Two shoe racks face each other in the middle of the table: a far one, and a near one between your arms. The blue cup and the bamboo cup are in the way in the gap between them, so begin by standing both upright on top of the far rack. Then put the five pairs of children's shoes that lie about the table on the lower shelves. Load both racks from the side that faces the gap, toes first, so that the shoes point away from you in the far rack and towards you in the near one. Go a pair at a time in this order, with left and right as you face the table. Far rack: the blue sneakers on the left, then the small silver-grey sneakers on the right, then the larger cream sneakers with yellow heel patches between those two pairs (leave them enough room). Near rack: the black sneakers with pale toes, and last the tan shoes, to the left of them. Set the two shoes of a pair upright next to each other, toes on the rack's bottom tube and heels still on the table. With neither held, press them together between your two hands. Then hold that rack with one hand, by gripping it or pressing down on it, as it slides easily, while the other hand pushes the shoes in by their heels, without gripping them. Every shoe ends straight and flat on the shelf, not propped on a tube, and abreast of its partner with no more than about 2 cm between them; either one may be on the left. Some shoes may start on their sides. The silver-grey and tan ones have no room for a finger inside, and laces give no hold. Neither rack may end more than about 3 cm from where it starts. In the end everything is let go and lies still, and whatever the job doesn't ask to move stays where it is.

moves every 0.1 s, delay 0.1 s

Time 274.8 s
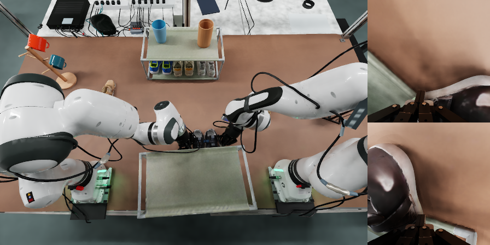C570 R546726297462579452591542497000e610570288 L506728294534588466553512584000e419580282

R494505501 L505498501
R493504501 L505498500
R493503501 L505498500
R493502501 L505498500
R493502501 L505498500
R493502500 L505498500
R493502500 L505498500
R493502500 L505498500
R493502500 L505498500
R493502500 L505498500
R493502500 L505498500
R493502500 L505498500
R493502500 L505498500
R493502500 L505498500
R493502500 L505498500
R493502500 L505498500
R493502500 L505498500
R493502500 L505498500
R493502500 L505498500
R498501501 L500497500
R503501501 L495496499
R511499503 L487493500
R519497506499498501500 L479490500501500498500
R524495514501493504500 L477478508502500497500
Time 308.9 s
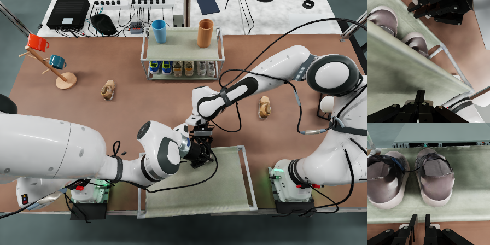C570 R520726290505563422400500494015e610606333 L529684275569571485552466578000e402568266

R504498502 L496511501
R504499500 L496511501
R504499501 L496511501
R503499501 L496511501
R503499501 L496511501
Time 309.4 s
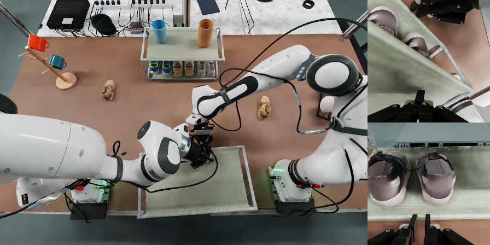C570 R521726291505563422400500493015e610606333 L529684275569571485552466578000e402568266

R502498501 L496511501
R501498501 L496511501
R501498500 L496511501
L496511501
L496511501
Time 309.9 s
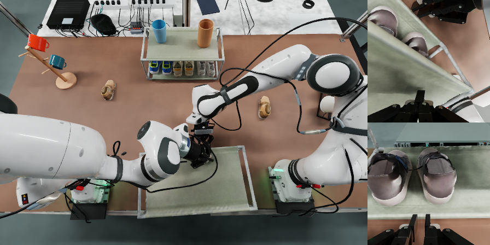C570 R521725291506563423400500493015e610606332 L529684275569571485552466578000e402568266

R500500498 L496511501
R501500498 L496511501
R501500498 L496511501
R501501498 L496511501
L496511501
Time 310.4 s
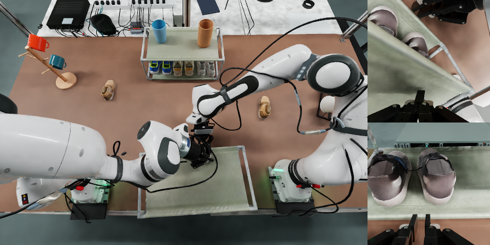C570 R521725291505563422400500493015e610605332 L529684275569571485552466578000e402568266

L496511501
L496511501
L496511501
L496511501
R499499506 L496506500
R499497511 L496501499
R498495522 L496494499
